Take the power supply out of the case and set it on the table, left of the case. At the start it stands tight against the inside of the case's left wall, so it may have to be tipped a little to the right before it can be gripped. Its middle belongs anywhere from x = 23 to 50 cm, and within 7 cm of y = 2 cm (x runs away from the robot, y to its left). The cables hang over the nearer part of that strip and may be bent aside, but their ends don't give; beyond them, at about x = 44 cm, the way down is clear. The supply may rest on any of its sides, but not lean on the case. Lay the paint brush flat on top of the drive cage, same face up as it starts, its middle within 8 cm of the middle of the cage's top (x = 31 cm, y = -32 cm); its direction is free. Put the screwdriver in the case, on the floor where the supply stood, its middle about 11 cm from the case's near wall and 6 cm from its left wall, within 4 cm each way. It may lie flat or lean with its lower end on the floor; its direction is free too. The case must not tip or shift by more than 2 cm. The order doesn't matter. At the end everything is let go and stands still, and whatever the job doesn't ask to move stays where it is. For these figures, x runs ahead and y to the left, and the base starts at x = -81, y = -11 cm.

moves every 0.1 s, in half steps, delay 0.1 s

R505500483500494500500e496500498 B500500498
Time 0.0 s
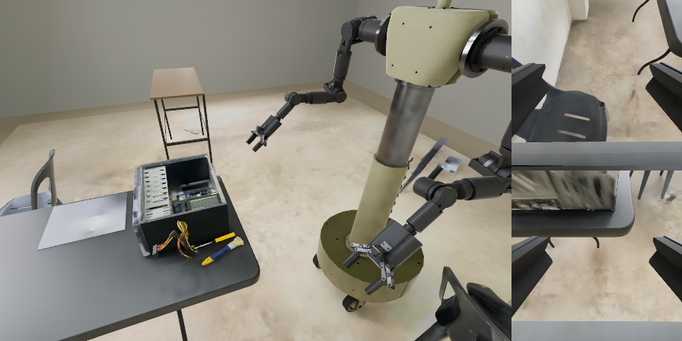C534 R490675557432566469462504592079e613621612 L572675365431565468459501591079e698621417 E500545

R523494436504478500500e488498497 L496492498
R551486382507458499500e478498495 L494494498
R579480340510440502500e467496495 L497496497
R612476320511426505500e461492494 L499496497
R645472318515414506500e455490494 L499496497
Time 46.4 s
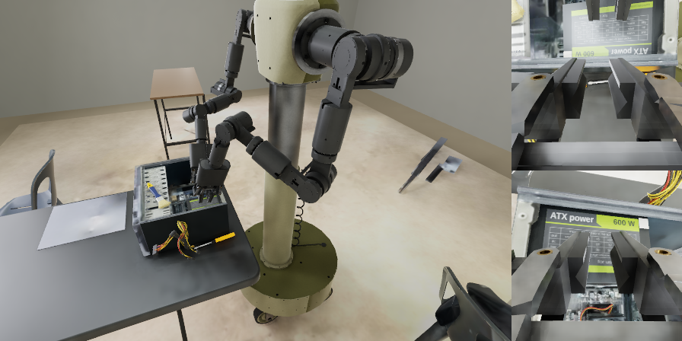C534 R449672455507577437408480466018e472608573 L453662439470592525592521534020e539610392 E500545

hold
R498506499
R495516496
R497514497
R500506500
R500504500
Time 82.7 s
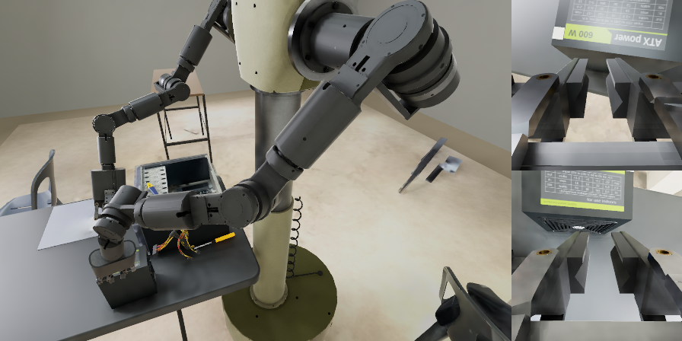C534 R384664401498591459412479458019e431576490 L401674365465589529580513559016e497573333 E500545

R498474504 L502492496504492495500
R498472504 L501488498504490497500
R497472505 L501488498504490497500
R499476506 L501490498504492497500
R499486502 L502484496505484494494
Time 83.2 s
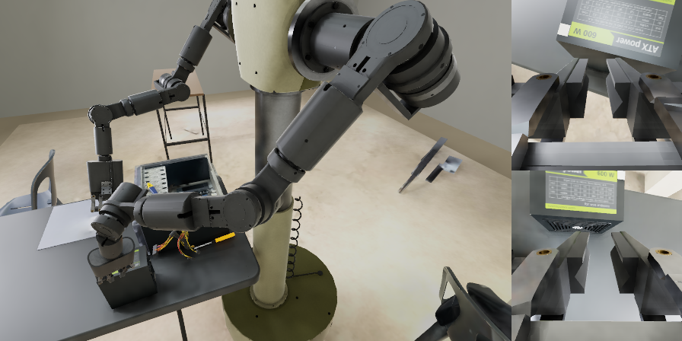C534 R383657402498591459412479458019e430577491 L401672365465589529575508566016e499574331 E500545

R500496500 L503478495508478493494
L502480496507482494500
Re492496507 L504484497505484494500
Re490496506 L502484496505484494500
L502484496506484496500
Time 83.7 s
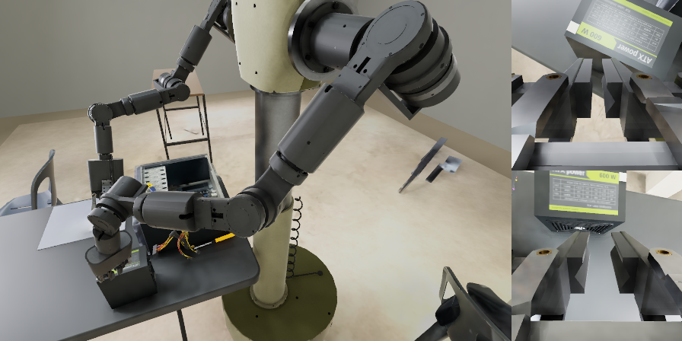C534 R384657403499591459412480458019e430577492 L401667364465589529562499579008e500574329 E500545

L502486496506488496500
L504488497504490495500
L502488496504488495500
L501488498504490497500
L501490498504490497500
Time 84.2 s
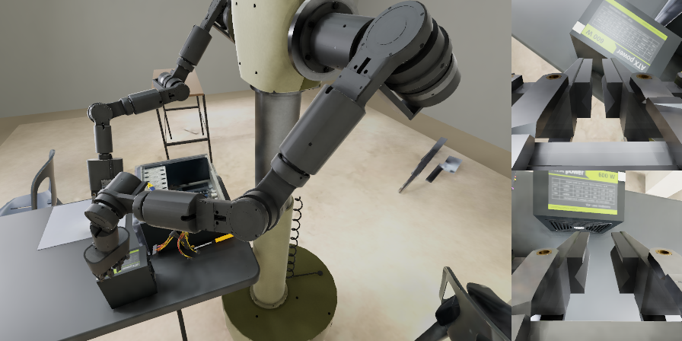C534 R384657403499591459412480458019e429577493 L402663364465589529552493585008e501575328 E500545

L501492498502492496500
L501492498502494496500
L500492500503494499500
L501494498503494499492
L501494498502494496492
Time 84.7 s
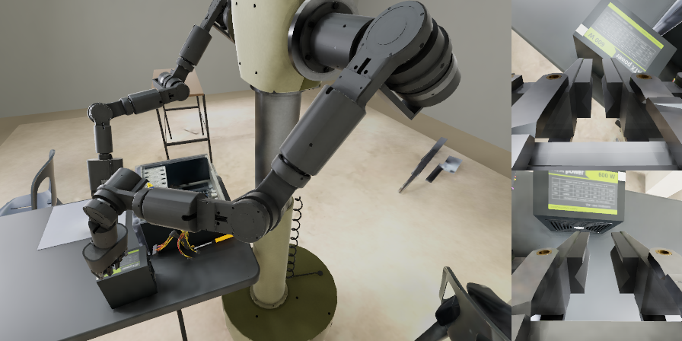C534 R384657403499591459412480458019e429577493 L401661364464589529546490588003e501575327 E500545

L501494498502494496500
L501492498503494499500
L501492498503494499500
L500492500502494496500
L501494498502494496500
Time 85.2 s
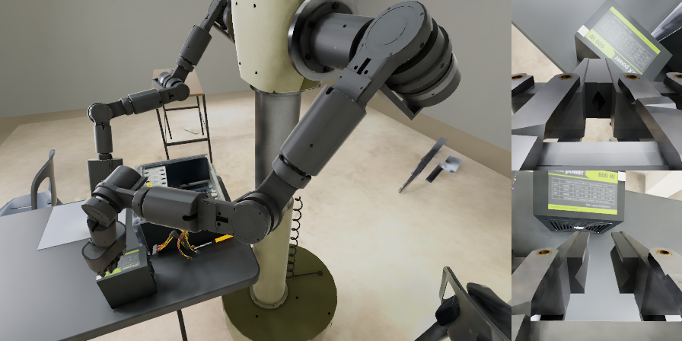C534 R384657403499591459412480458019e429577493 L402660363465589529540486590000e502575327 E500545

L502494496503492499500
L501492498503492499500
L502494501
hold
hold
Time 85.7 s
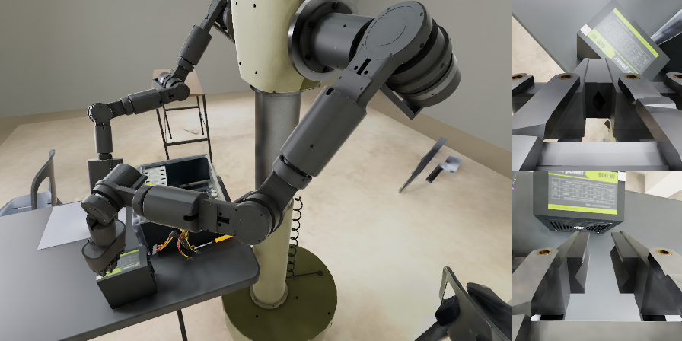C534 R384657403499591459412480458019e429577493 L402658363465589529536485592000e502576327 E500545

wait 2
L503500499e499498502
L508504502502496496500e502502501
L518510504502492492500e505506503
L529512505502488490500e512512503
L539516505503484488500e517518501
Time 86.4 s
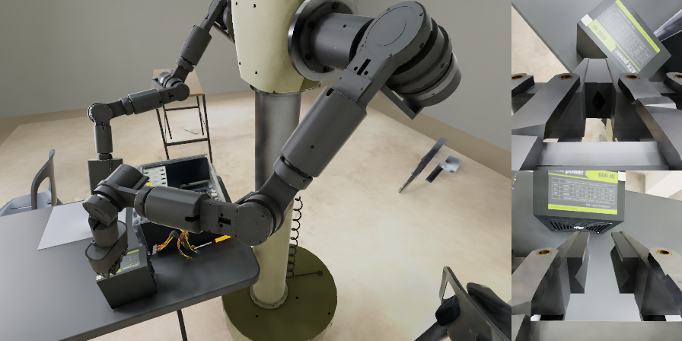C534 R384657403499591459412480458019e429577493 L406660363467590528529482594000e504577327 E500545

L546520506502482486500e521520503
L553522505503478484500e522522504
L558522508503476484500e527524504
L564522506502474481500e529526505
L567522503500468480500e530526507
